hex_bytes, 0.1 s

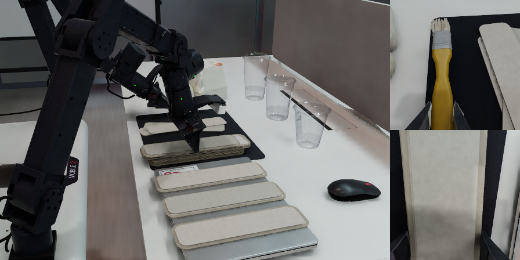R -10 434 921, 23 97 7, 30 0 -95, 69. L -79 437 1186, 78 60 16, 19 2 -98, 22. Camera 475, 0 40 92, 100 0 0

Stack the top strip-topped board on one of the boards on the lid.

80080080080080080048180980180380380C800FFF
